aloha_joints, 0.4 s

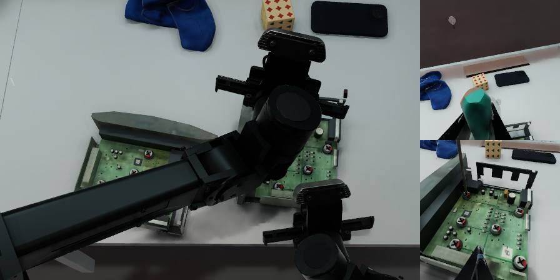R joints 59 68 9 26 46 25, 235 -142 56, 89 13 -44, 14 -99 -1, 0. L joints -61 106 87 1 -44 -10, 370 -99 259, 92 -25 -29, -27 -96 -2, 20. Camera 11 -2 847, 38 2 -93, 0 -100 -2
[-1.069, 1.846, 1.513, 0.013, -0.774, -0.178, 0.23, 1.022, 1.186, 0.155, 0.460, 0.803, 0.429, 0.00]

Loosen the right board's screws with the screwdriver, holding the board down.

[-1.135, 2.033, 1.815, -0.349, -1.124, -0.491, 0.00, 1.020, 1.184, 0.143, 0.430, 0.773, 0.430, 0.00]
